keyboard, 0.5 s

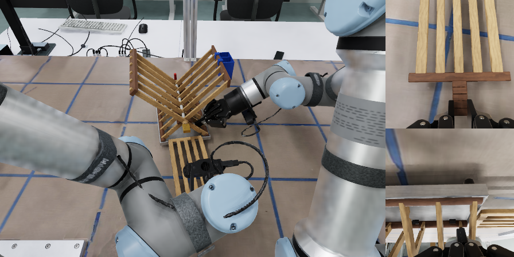R 29 559 566, -82 55 -16, 18 -1 -98, 0. L 30 577 271, -8 92 39, 98 1 18, 18. Camera 630, 1 72 70, 100 -1 0

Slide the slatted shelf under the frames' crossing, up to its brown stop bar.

R> x1 L> a3 r2 w5 l1 x18
